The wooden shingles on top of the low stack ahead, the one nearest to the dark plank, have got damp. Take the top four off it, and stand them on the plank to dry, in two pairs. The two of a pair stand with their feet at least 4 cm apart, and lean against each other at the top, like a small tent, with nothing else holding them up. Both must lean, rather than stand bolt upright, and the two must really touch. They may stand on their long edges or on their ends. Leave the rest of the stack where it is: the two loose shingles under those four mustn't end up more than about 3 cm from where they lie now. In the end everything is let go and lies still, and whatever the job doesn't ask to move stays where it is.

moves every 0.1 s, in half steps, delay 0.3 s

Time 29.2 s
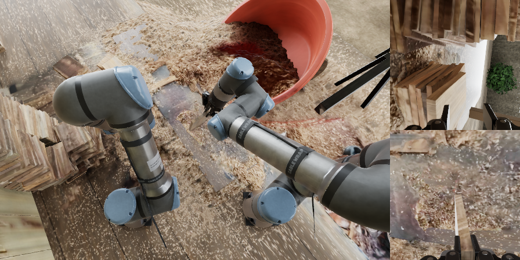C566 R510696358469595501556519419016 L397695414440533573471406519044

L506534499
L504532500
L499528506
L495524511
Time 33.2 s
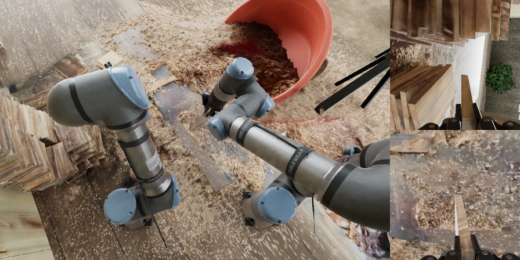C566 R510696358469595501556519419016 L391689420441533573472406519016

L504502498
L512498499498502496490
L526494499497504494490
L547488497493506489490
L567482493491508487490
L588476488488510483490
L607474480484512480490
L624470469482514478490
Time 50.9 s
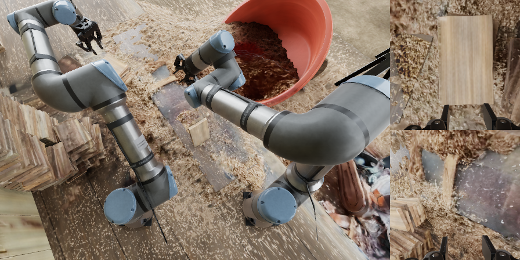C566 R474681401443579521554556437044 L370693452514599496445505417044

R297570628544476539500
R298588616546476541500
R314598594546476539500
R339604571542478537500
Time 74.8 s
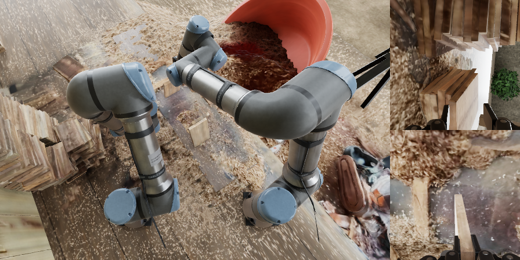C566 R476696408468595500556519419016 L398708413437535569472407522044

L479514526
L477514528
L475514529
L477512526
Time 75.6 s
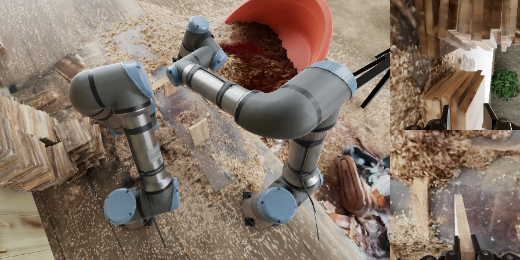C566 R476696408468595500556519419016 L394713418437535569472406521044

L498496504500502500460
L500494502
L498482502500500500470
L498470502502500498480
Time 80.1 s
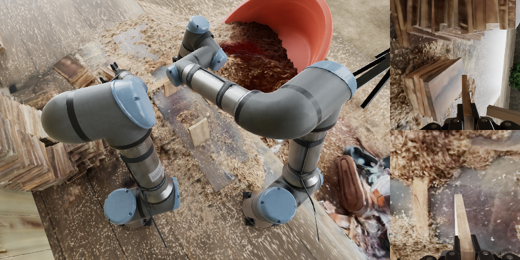C566 R476696408468595500556519419016 L402688414447550568464414536012

L623506335461514470490
L618516328461512472490
L610522329463512474490
L598526338466510476490
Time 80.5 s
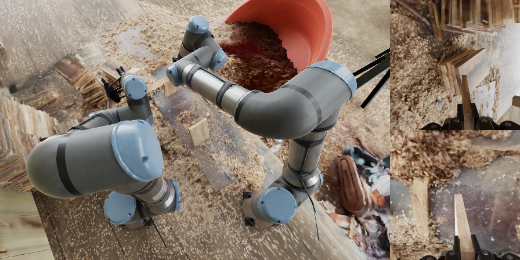C566 R476696408468595500556519419016 L416686399459566562458425552012

L585528354470508481490
L568526379476506483490
L550522411483504488490
L531516441489502493490
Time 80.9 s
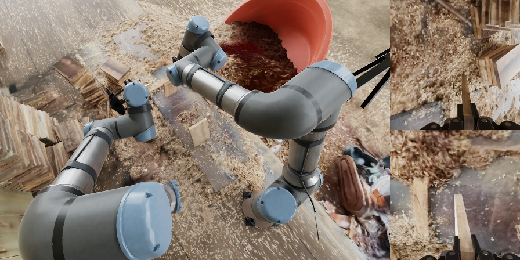C566 R476696408468595500556519419016 L430688379470579553453439564012

L518510466494502495490
L510506481
L505504491
L502502496
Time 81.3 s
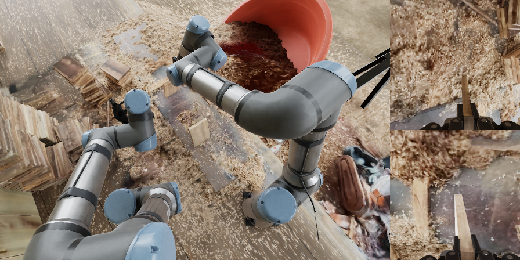C566 R476696408468595500556519419016 L436690367476585547451447570012

hold
hold
hold
L502502504496500500490
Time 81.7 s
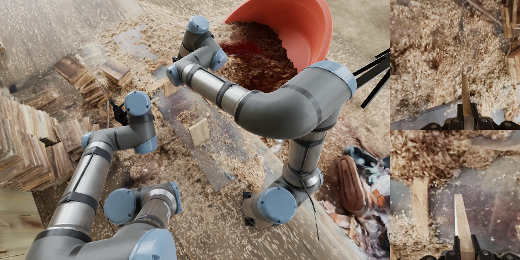C566 R476696408468595500556519419016 L437691365477585546451448570012

L508504517491502495490
L520508534479502488490
L534512554468504478490
L551516570457504469490
L563520581448504462490
L573520585440504457490
L579520583435502455490
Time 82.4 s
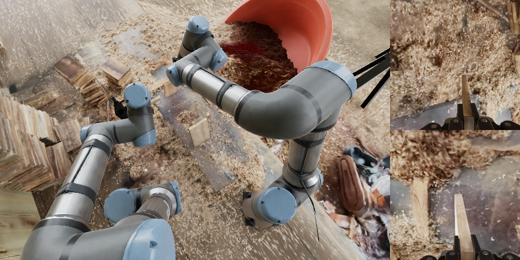C566 R476696408468595500556519419016 L439692368481590540450456575012

L582516578433500454490
L581512569434498458490
L576508559440496463490
L565506547449494468490
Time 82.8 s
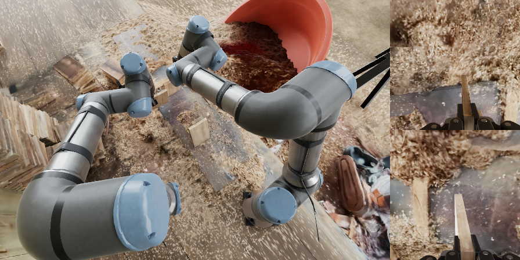C566 R476696408468595500556519419016 L447694378498598518446484583012

L549502534462494476490
L532502522475496485490
L519500514485498490490
L509500507492500495490
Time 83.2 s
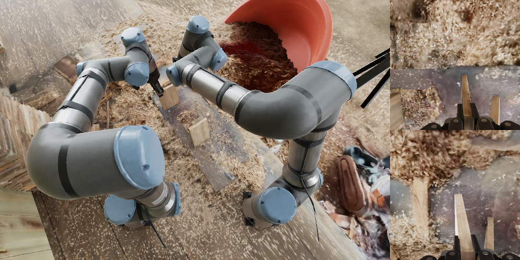C566 R476696408468595500556519419016 L456696385514599492445514583012

L506500505
L504500504
hold
hold
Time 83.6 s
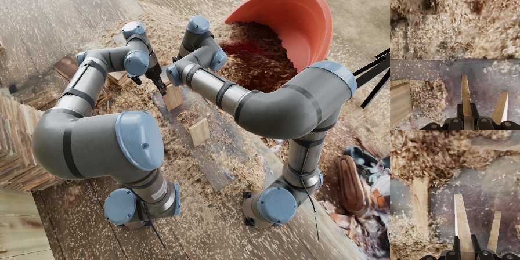C566 R476696408468595500556519419016 L459696387519597485445523580012

hold
hold
hold
hold
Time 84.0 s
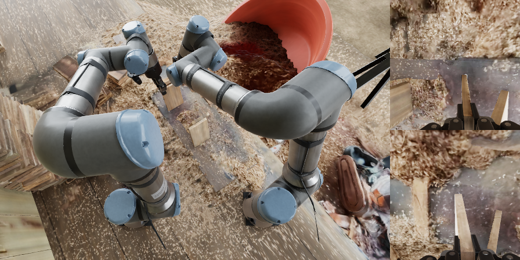C566 R476696408468595500556519419016 L460696387519597484446524580012

hold
R498502500 L498502500
R498504500 L498504500498498500490
R498506500 L498506500
R498508498502500500490 L498508500
R498510498 L498508500496498500490
R498510496 L498508502
R498510496502502500490 L500508502494500497490
R498508498 L500508504
R498508498 L500508502
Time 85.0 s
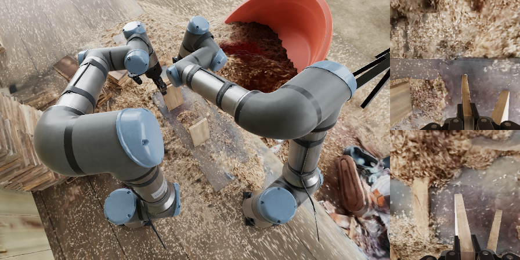C566 R476697408468595501556520419016 L460697388519597483445525580012

R498506498502502502490 L498508502496500498490
R498506498 L498508502
R498506496504500502490 L498508502496500500490
R498506496 L498506502
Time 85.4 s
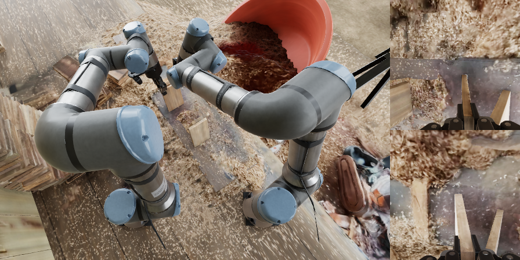C566 R476698407468595502555520419016 L460698388520596482445526580012

R498504496 L498504502
R498504498
R500504498
R500504498 L498500500498500500519
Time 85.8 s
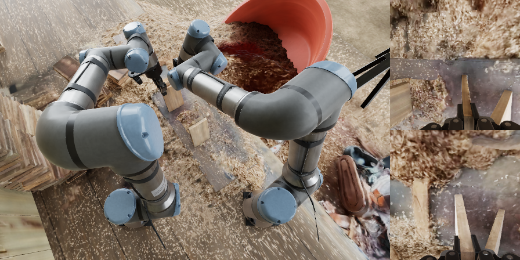C566 R476698407467594503554522419016 L460698388521596481446528579012

R500504498 L500500500498500500519
R500504496 L500500500500500500519
R500504496 L500500500500500500519
R500504496 L500500500500500500512
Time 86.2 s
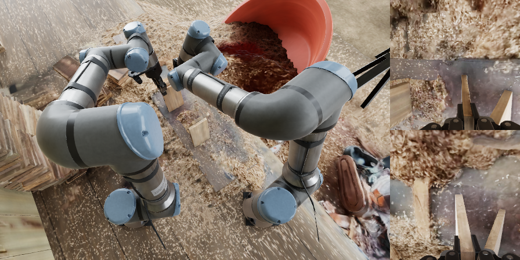C566 R476698407467594504554523419016 L460699388520596480446528579012

R500504496
R500504496
R500504498
R500504498
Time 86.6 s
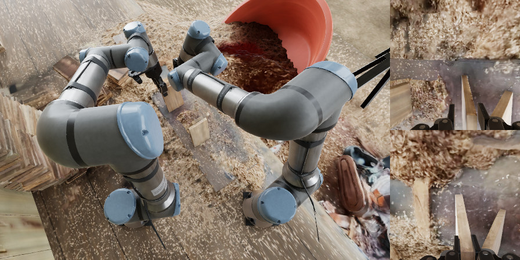C566 R476698407466594504554523419016 L459699388520596479446529579031

R500504498
R500504498
R500504498
R500504496
R500504496
R500504496
R500504498498500498514
R500504498498500498513
R500504498498500498513
R500502498498500498513
R498502498500500500512
hold
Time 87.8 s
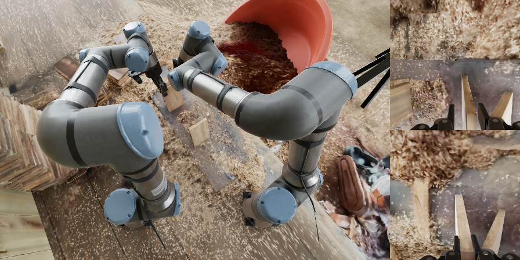C566 R476698407467594504555522419017 L459699388520596479446529579031

hold
hold
hold
hold
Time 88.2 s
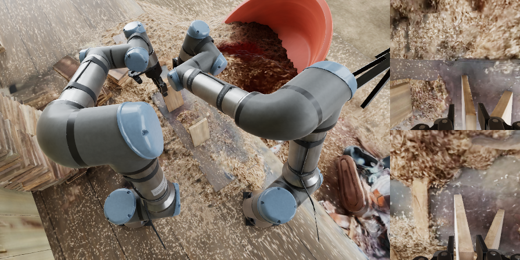C566 R476698407467594503555522419030 L459699388520596479446529579031

hold
hold
hold
hold
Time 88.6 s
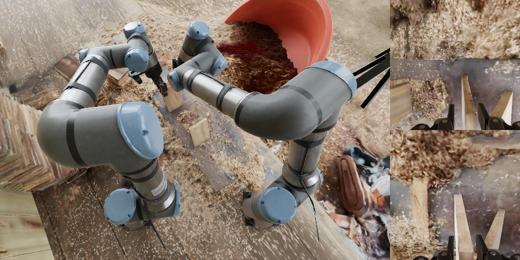C566 R476699407467594504555522419030 L459699388520596479446529579031

R508490503 L492490497
R515480506 L484482496
R521474506 L481476494
R527466509 L475468493
R529462509 L473464493
R529462509 L473464493
R531462511500500500514 L471464491500500500513
R531460511500500500514 L469462491500500500513
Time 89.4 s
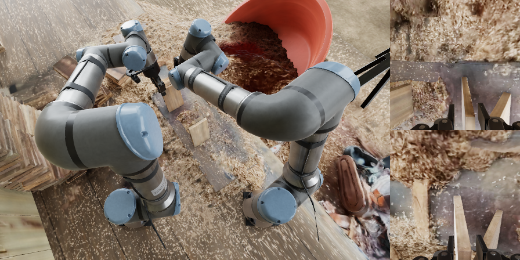C566 R478697407467594503555522419030 L457696388521596479446529579031

R533460512500500500514 L469462491500500500513
R533460512500500500514 L469460491500500500513
R525468509500500500507 L475468493
R517476506 L482478496
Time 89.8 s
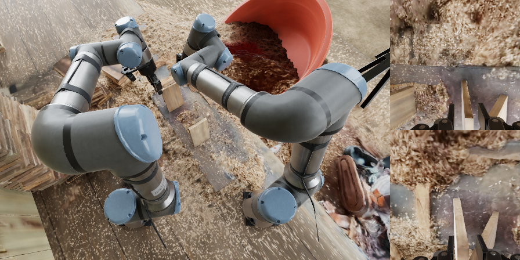C566 R481692408467594503555522419033 L454692387521596479446529579037

R511484505 L490486497
R506490503 L494492499
R504494502 L498496500
R502496502
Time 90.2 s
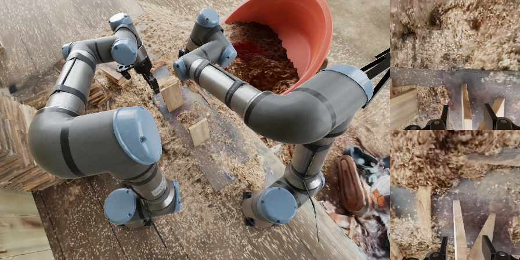C566 R484689409467594503555522419044 L451689386521596479446529579045

hold
hold
hold
hold
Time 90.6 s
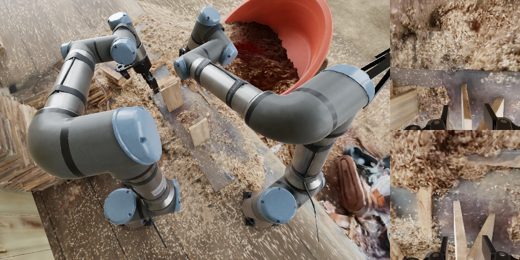C566 R485688410467594503555522419044 L451688386521596479446529579045

hold
hold
hold
hold
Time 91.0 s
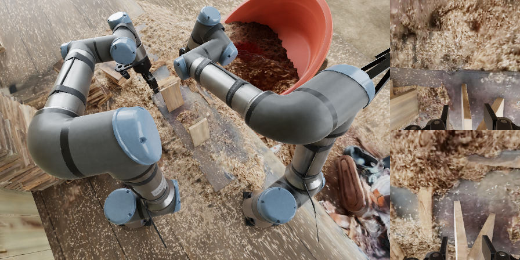C566 R485688410467594503555522419044 L451688386521596479446529579045

hold
hold
hold
hold
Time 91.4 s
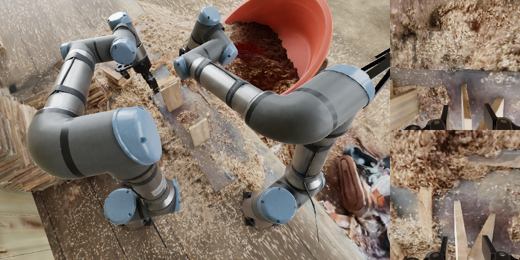C566 R485688410467594503555522419044 L451688386521596479446529579045

hold
hold
hold
hold
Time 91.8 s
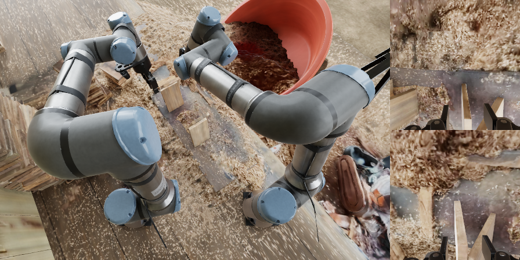C566 R485688410467594503555522419044 L451688386521596479446529579045

done
